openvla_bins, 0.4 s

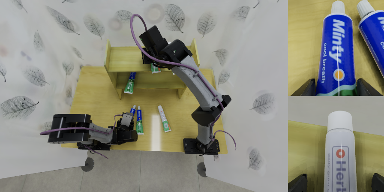R 38 -203 662, -12 -35 93, 98 -18 6, 58. L -93 150 893, 24 -44 86, 95 27 -13, 36. Camera 896, -2 -40 -92

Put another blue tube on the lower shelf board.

130 134 117 131 127 129 165 123 126 123 128 121 131 0
